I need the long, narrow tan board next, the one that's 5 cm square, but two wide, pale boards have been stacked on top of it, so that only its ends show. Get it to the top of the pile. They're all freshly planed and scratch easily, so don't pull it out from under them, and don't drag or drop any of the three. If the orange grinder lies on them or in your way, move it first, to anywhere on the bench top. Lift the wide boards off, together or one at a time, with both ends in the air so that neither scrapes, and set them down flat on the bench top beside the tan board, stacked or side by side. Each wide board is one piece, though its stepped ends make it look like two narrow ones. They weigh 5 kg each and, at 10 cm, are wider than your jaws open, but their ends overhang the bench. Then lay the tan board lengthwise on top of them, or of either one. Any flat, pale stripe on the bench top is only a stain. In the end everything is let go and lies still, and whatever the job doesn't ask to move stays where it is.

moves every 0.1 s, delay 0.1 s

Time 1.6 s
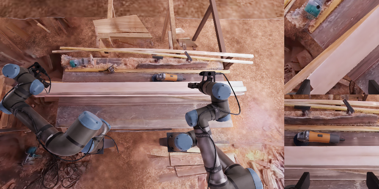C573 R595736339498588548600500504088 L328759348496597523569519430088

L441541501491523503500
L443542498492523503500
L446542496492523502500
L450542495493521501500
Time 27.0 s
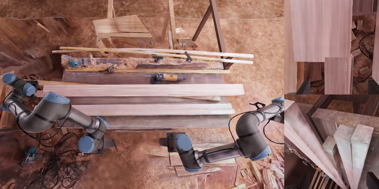C573 R720804314426553541484546413087 L283814341500600500504500400087

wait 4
R499500502501501501500
R497499507502502503500
R493498515505505505500
R490498523508508508500
R488499529511511510500
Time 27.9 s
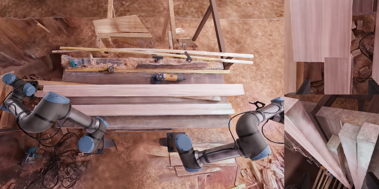C573 R719804317425548546479549415087 L283815341500600500504500400087

R490496534512513512500
R491496537512516513500
R496496539513519513500
R500499538513522513500
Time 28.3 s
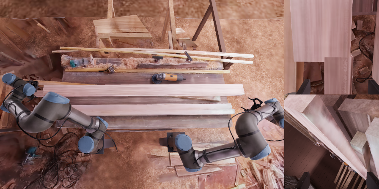C573 R715803330430529565457556429087 L283815341500600500504500400087

R507500536512524513500
R512503532510525513500
R518508527508526512500
R522513521507527510500
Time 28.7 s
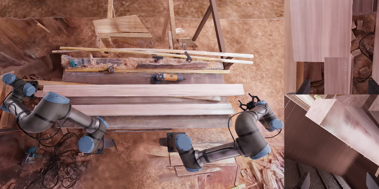C573 R718803343450507586430555455087 L283814341500600500504500400087

R524517515505527509500
R525520509503526508500
R525523503501524507500
R523524498499522506500
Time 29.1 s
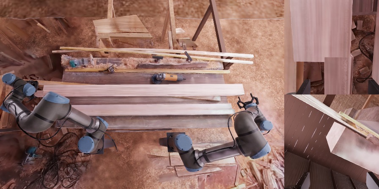C573 R727810348482498598414548485087 L283814341500600500504500400087

R520523495498520505500
R516521494498516504500
R512517494498512502500
R507511496499507501500
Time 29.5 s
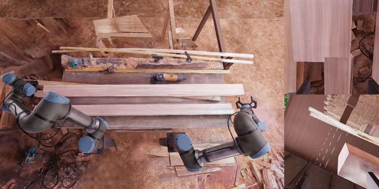C573 R734818346506499600410543505087 L283814341500600500504500400087

R502506498499503501500
hold
hold
hold
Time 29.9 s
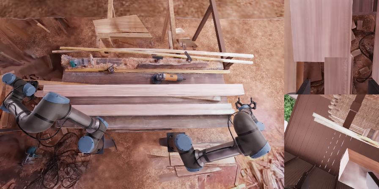C573 R735820345510500600410542509087 L283814341500600500504500400087

hold
R501500500499500478500 L500501500
R501500500497500457500 L500502500
R500500500496500441500 L500503500
R500502499495500442500 L501503500
